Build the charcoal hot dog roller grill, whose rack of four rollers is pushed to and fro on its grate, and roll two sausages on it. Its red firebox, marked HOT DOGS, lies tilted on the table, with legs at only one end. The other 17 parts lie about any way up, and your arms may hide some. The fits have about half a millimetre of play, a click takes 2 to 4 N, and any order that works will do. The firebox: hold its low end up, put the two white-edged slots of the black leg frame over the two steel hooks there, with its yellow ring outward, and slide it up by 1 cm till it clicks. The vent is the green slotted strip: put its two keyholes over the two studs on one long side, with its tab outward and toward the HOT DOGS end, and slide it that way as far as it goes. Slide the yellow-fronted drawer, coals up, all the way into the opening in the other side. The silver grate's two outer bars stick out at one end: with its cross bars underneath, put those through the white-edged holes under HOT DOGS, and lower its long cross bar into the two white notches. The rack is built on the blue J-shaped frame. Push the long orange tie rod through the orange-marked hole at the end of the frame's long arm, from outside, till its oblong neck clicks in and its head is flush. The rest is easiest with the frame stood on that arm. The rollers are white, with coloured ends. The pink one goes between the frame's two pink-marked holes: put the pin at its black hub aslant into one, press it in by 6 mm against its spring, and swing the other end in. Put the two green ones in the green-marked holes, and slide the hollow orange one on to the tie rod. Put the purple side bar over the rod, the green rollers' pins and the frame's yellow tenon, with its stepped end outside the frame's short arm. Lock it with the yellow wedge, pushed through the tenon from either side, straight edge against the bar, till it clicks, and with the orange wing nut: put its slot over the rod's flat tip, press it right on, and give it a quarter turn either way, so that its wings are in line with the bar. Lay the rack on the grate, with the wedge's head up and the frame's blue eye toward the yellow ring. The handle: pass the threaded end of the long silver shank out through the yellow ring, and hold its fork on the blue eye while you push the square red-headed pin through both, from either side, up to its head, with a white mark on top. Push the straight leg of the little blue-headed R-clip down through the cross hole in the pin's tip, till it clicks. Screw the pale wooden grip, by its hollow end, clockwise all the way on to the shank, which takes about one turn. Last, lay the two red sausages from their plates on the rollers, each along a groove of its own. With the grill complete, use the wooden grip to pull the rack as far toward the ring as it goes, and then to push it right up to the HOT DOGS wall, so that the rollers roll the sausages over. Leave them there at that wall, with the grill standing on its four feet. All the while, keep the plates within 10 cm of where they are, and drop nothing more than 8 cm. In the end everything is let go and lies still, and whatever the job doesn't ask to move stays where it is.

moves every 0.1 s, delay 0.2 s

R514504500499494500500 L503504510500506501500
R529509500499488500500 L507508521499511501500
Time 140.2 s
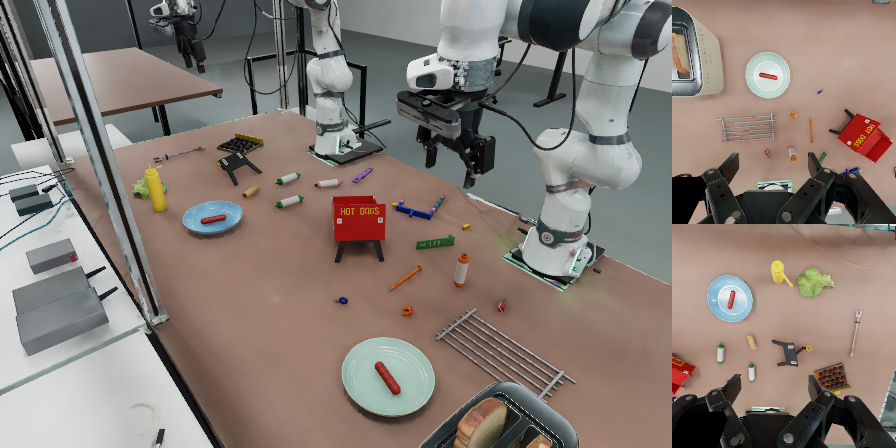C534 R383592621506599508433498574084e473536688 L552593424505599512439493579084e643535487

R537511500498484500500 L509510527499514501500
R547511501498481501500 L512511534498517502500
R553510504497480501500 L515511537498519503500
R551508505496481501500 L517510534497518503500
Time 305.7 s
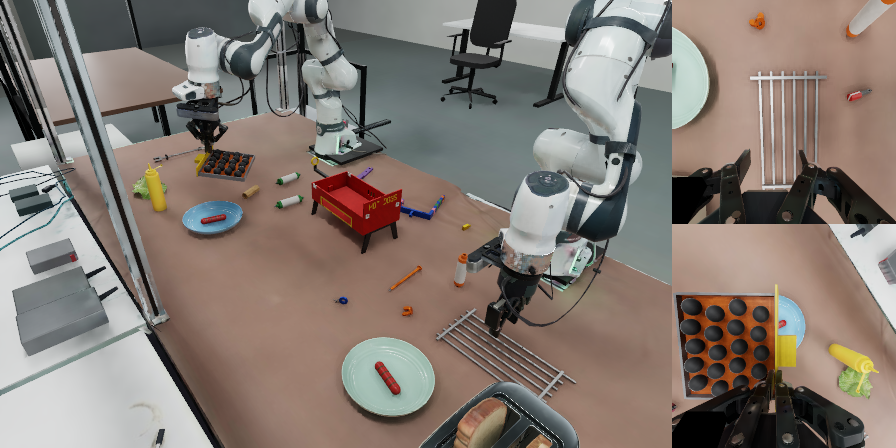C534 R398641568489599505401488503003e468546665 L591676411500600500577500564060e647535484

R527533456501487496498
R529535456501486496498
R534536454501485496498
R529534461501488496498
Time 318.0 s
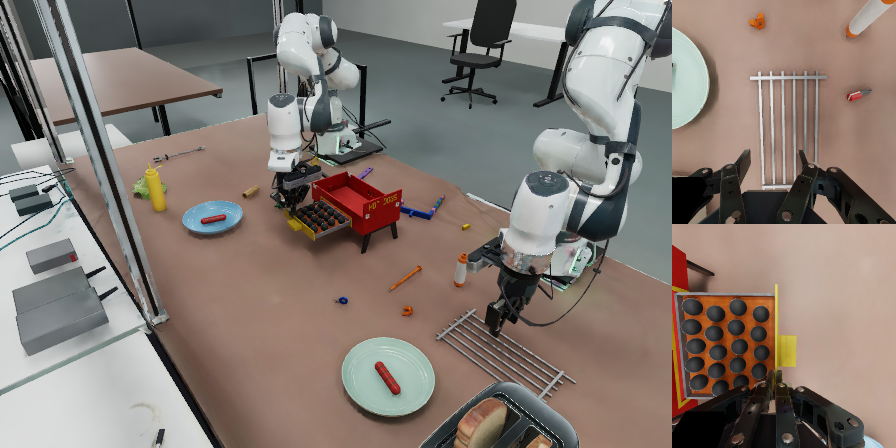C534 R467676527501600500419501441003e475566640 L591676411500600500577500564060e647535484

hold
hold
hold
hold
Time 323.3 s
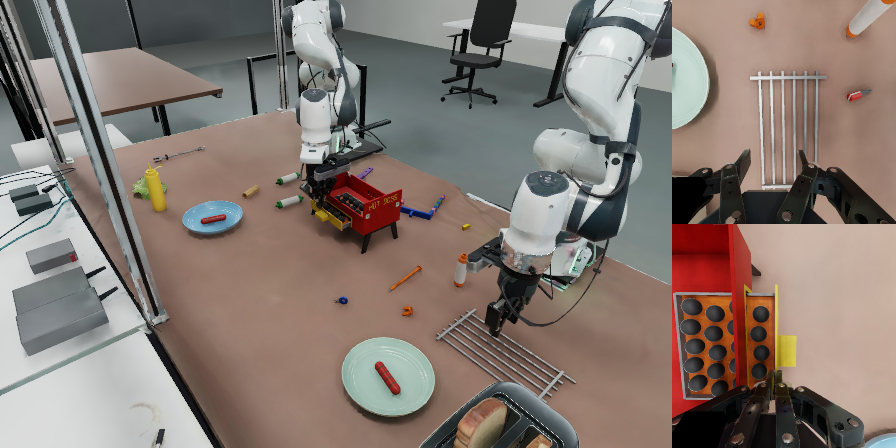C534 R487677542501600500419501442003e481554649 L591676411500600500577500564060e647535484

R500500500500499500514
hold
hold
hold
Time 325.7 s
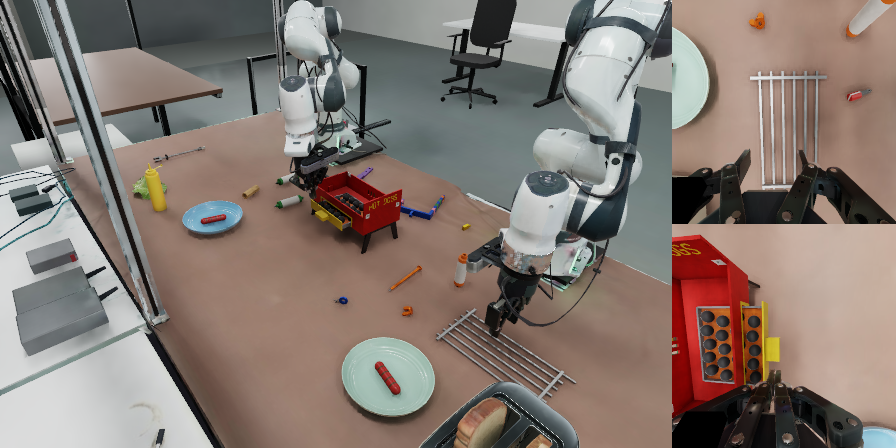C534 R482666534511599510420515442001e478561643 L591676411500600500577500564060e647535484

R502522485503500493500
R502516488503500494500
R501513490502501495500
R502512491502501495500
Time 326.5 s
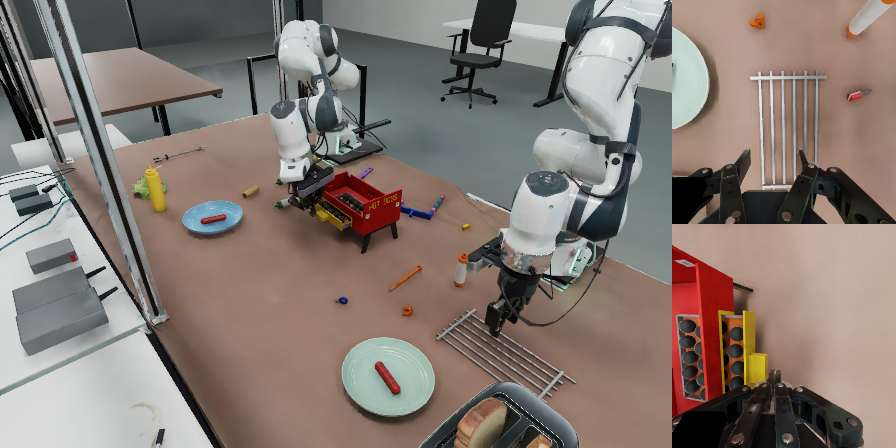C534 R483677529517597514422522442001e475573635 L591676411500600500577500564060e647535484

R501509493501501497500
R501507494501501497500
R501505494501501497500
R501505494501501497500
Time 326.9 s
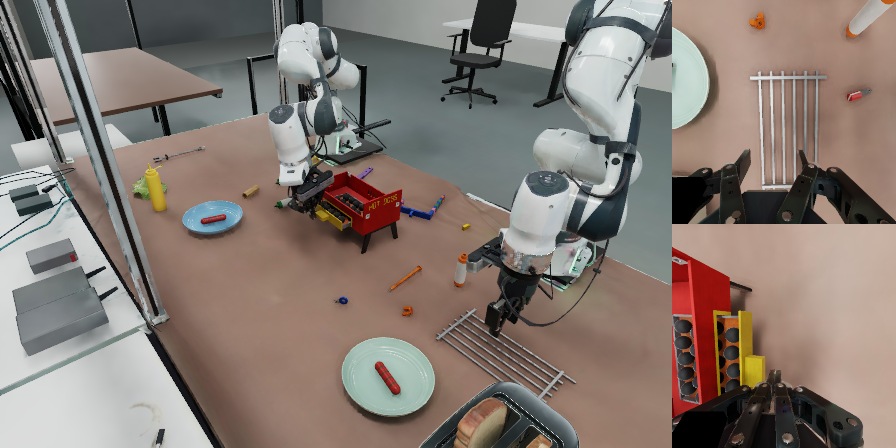C534 R483679529518597515422524442001e475575634 L591676411500600500577500564060e647535484

R501505495501501497500
R501506495502501497500
R501506496502501497500
R501506496502501497500
R501506495501501497500
R502506495501501497500
R502506495501501497500
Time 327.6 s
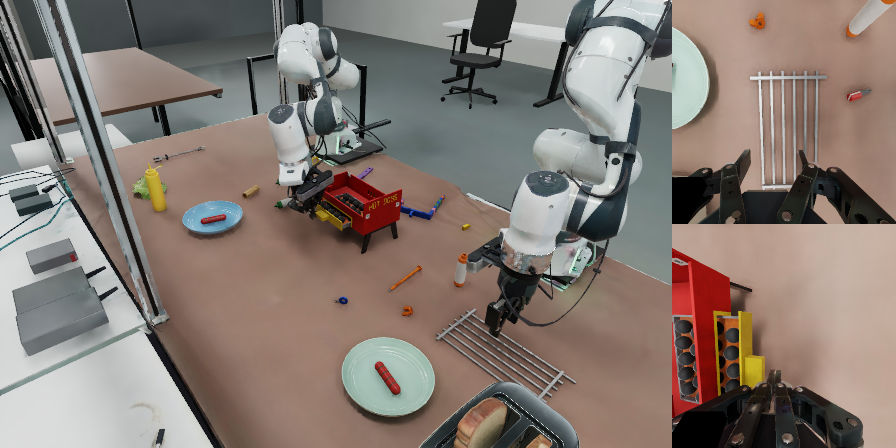C534 R483679528519597515422524442001e475575634 L591676411500600500577500564060e647535484

R502506495501501497500
R501506496501501497500
R501506496501501497500
R500505496
R500504496
R500503496
R500502497
R501502497
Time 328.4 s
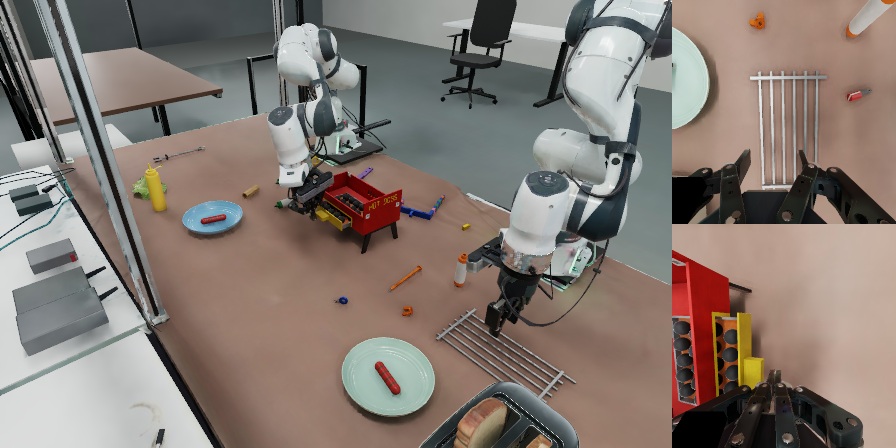C534 R483679528519597515422524442001e475576633 L591676411500600500577500564060e647535484

R501502498
R501502498
R500503498
R500503498
R500503498
R502502499
R504502501
R506502502
R508502504
R508502506
R509502507
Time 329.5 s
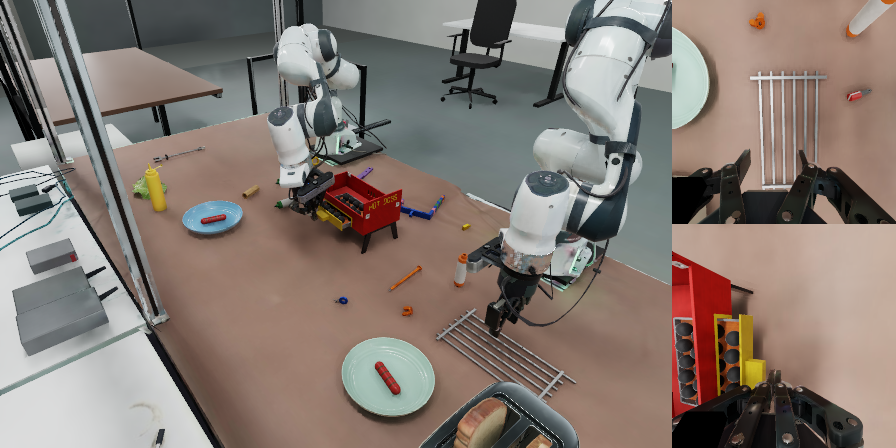C534 R484679528520597515423525442001e474576633 L591676411500600500577500564060e647535484

R508502509
R508501509501502500500
R508501510
R509500510
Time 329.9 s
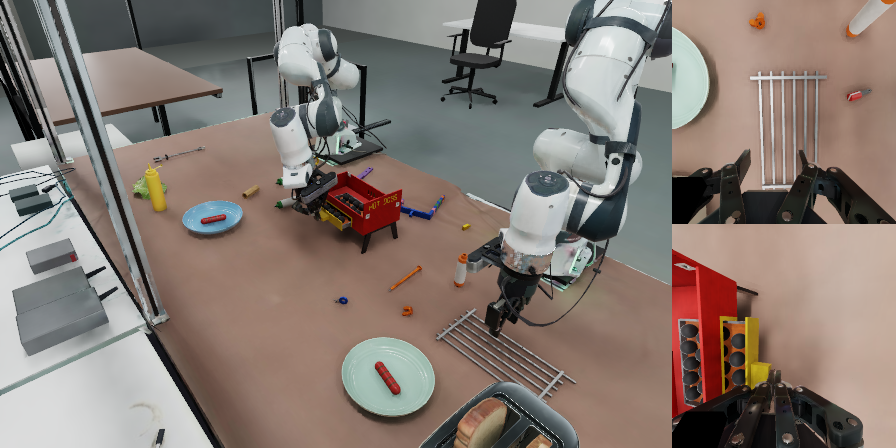C534 R486680529521596516424526441001e475576633 L591676411500600500577500564060e647535484

R510499512501503500500
R510498513501503500500
R509497513501504501500
R508497513500504501500
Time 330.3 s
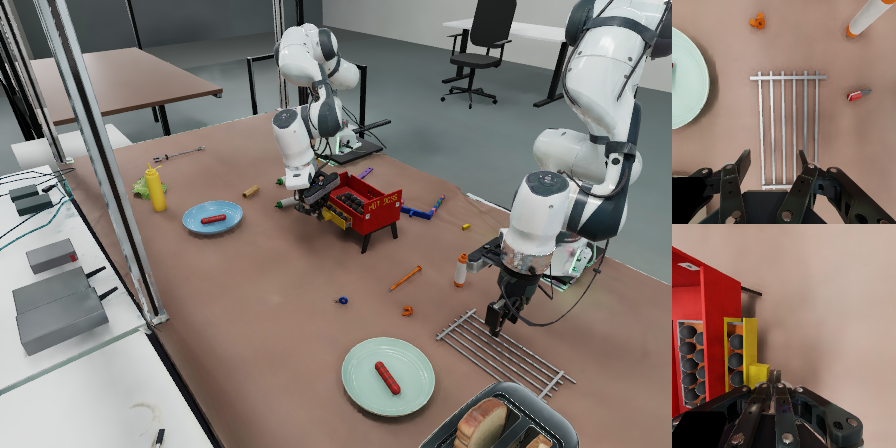C534 R488681530522596516424527441001e475576633 L591676411500600500577500564060e647535484

R509497513500504501500
R509497514500504501500
R507497513501504501500
R504496511501504501500
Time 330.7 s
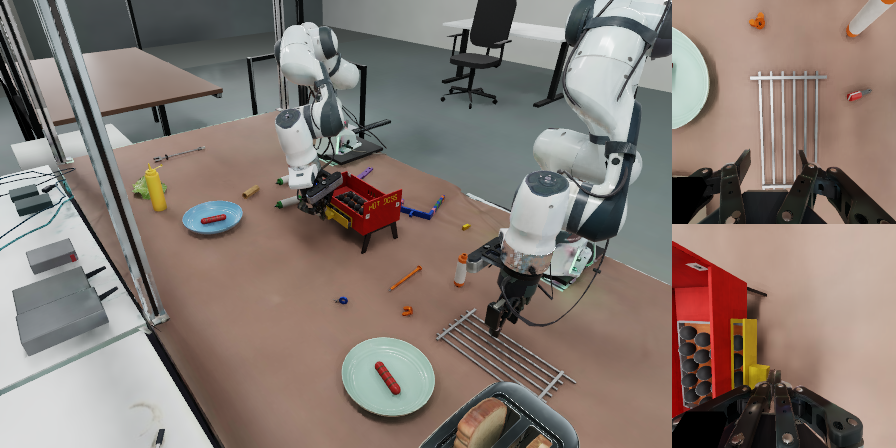C534 R491681531523596516424528441001e475575634 L591676411500600500577500564060e647535484

R502496509500504502500
R501497508500504502500
R501497508500504501500
R501497508500503501500
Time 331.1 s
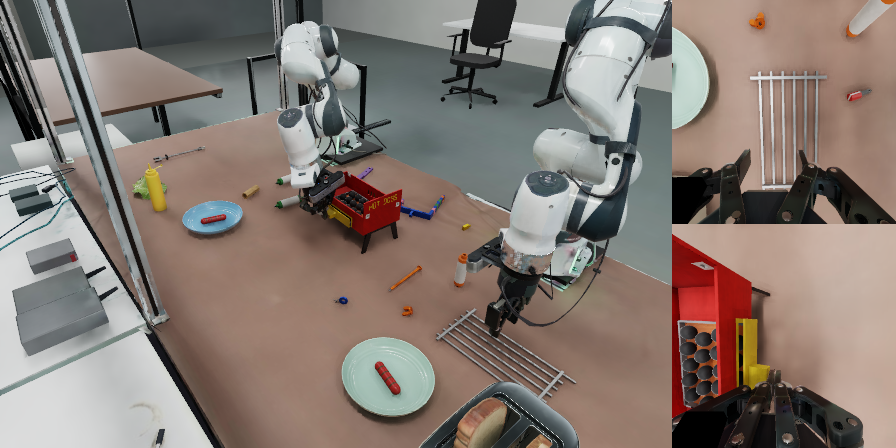C534 R492681532523596516424528441001e475573634 L591676411500600500577500564060e647535484

R500497507500503501500
R500497507500503501500
R500497507500503501500
R500497507500503501500
R500497507500503501500
R500497507501503501500
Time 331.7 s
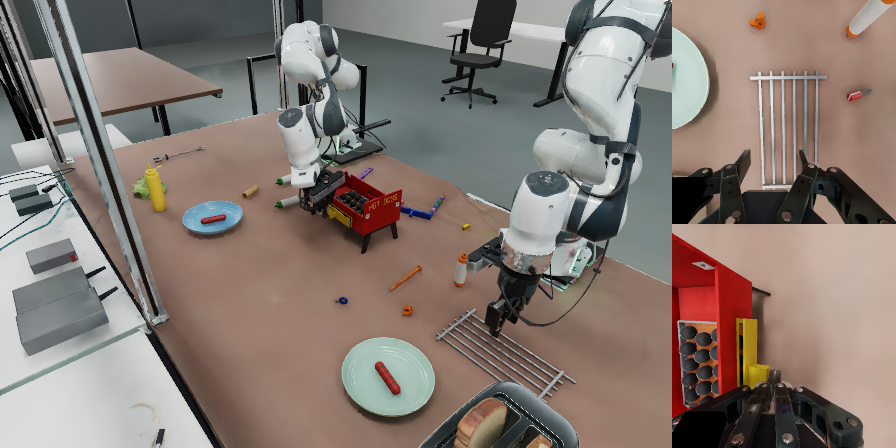C534 R492681532523596516424528441001e476573635 L591676411500600500577500564060e647535484

R501497506
R501498504
R501500502
hold
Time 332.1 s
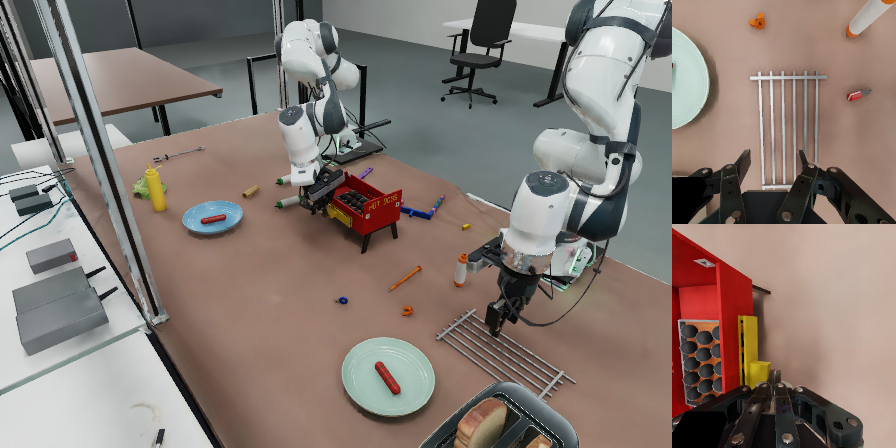C534 R492680534522596516423527443001e476571636 L591676411500600500577500564060e647535484

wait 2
R502501501
R503501502499501501500
R503501501
R502500501
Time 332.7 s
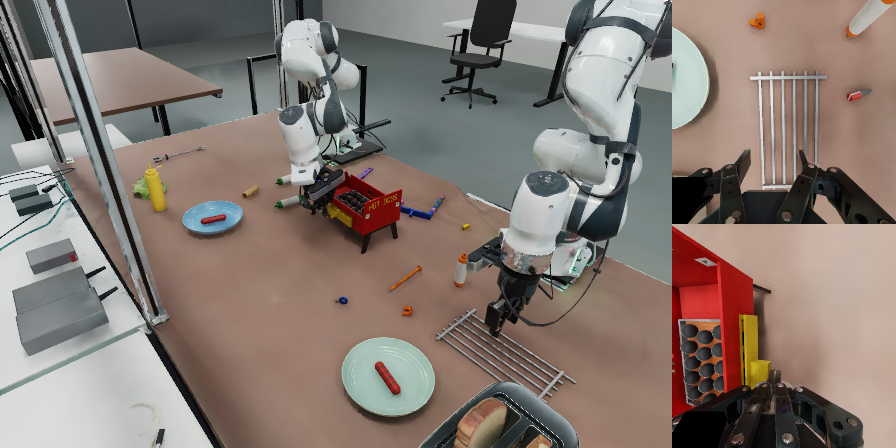C534 R492680534522596516422527444001e476571636 L591676411500600500577500564060e647535484

hold
hold
hold
R501499501
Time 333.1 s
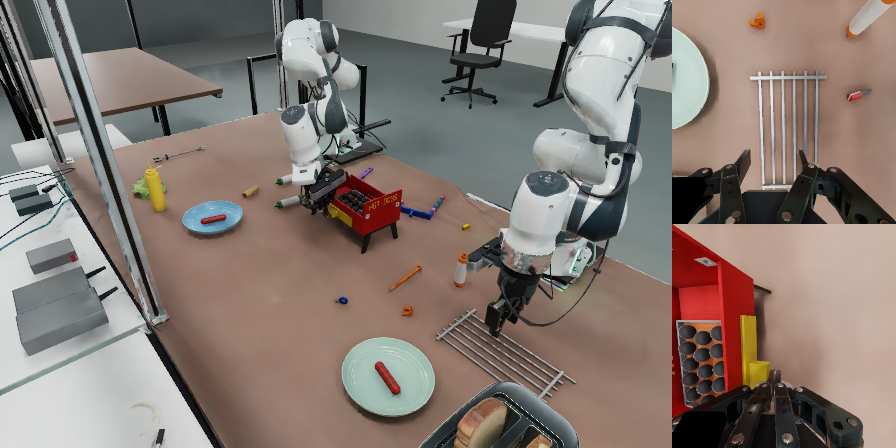C534 R493680534522596516422527444001e476570636 L591676411500600500577500564060e647535484

R502498501
R501498501
R501499501
hold
hold
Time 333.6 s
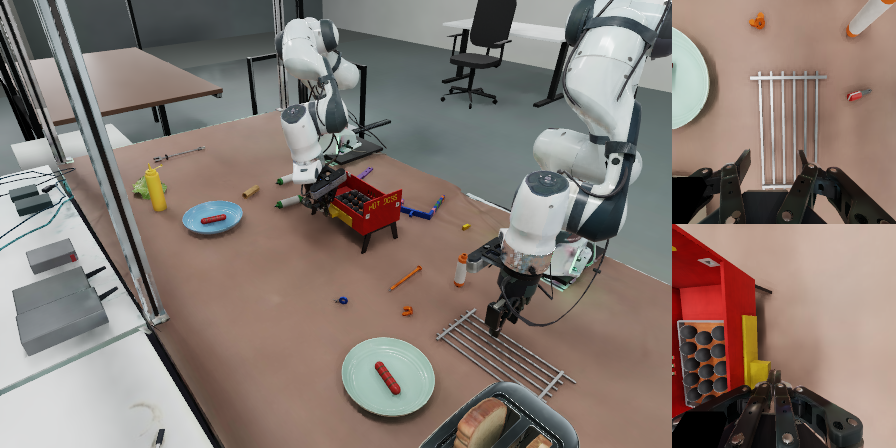C534 R493680535522596515422526444001e476569637 L591676411500600500577500564060e647535484

hold
R501501501
R502501502
R502501502
R502501502
R502501502
R502501502
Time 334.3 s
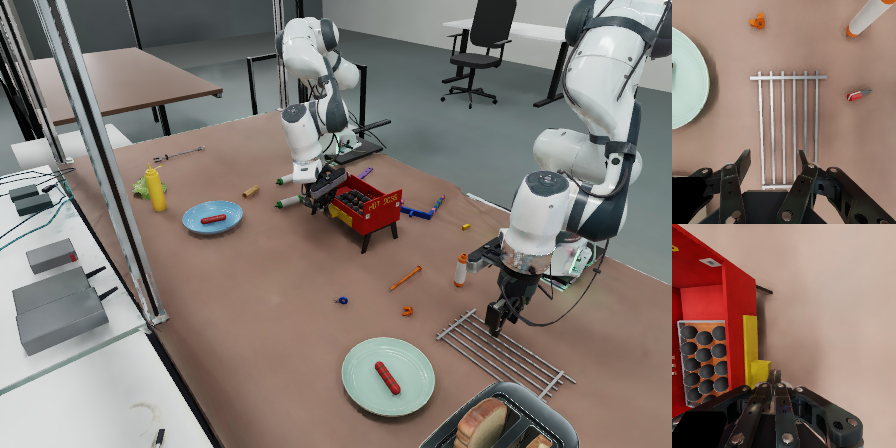C534 R493680535521597515422526444001e476569637 L591676411500600500577500564060e647535484

R502501502
R502501502
R502501502
R502501502
R496491497 L500507500
R490481493 L500515499
R487467490 L500519500500500499481
R485454487 L500521500501500499481
R486458486 L499519499501500499483
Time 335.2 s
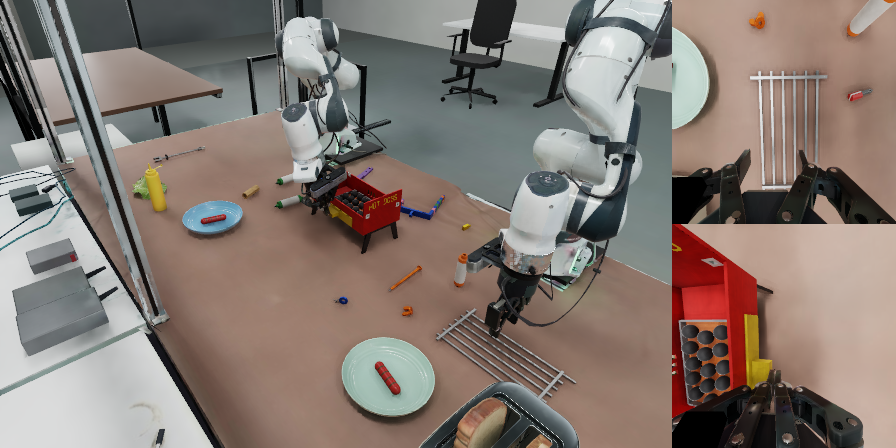C534 R493678535521597515422526444001e476568637 L592677411499600499577501564059e647535483

R488455487 L498518498
R491457489 L497516498
R492459490 L497514498
R493466491 L497512499
